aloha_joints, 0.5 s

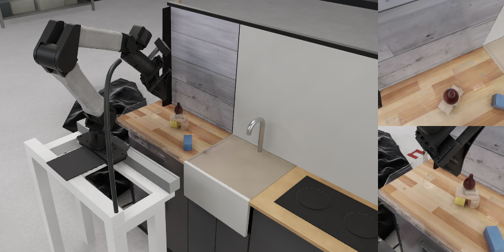R joints 14 59 39 -31 26 31, 260 9 136, 65 -29 -70, -43 -90 -3, 74. Camera -515 -940 714, 60 62 -50, 72 -69 0
[0.250, 1.033, 0.679, -0.538, 0.461, 0.547, 1.00]

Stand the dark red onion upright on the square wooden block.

[0.264, 1.017, 0.706, -0.659, 0.520, 0.607, 1.00]
